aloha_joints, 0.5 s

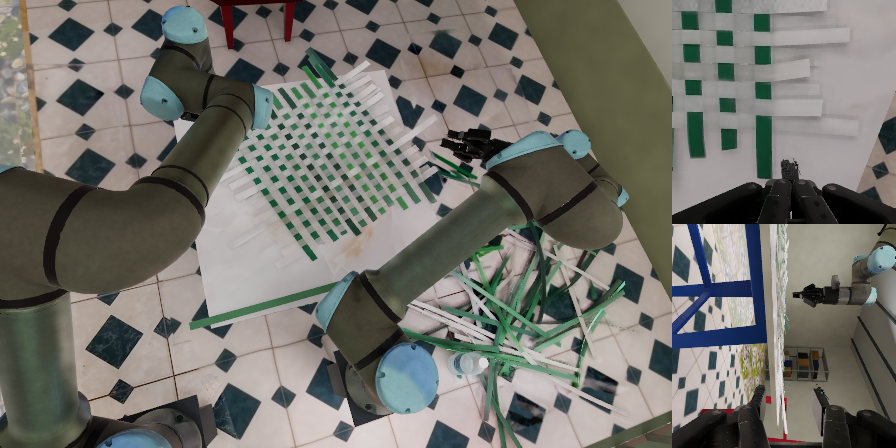R joints 21 -25 61 -40 -36 -87, 526 -615 21, 54 84 -3, 0 4 100, 44. L joints 61 -50 79 -119 -90 -46, 689 -2 46, 0 0 -100, -30 95 0, 0. Camera 74 -2 989, 28 -23 -93, -29 -95 15
[1.062, -0.872, 1.376, -2.085, -1.577, -0.797, 0.00, 0.370, -0.444, 1.070, -0.705, -0.632, -1.511, 0.50]

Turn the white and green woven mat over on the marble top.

[1.063, -0.871, 1.379, -2.089, -1.577, -0.796, 0.00, 0.374, -0.404, 1.062, -0.680, -0.608, -1.546, 0.50]
